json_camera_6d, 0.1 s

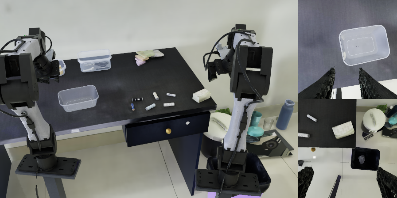R 291 -89 1184, -14 45 88, 97 -12 22, 94. L -387 -76 1177, 3 42 91, 99 -16 4, 39. Camera 819, 0 -80 -60
{"right": {"position": [0.291, -0.089, 1.184], "rotation": [-0.208, -0.884, 0.418, 0.968, -0.125, 0.218], "gripper": 0.094}, "left": {"position": [-0.387, -0.076, 1.177], "rotation": [-0.157, -0.895, 0.418, 0.987, -0.155, 0.039], "gripper": 0.039}}

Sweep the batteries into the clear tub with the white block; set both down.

{"right": {"position": [0.275, -0.091, 1.222], "rotation": [-0.303, -0.889, 0.343, 0.931, -0.200, 0.305], "gripper": 0.094}, "left": {"position": [-0.394, -0.075, 1.199], "rotation": [-0.244, -0.909, 0.337, 0.969, -0.238, 0.060], "gripper": 0.038}}
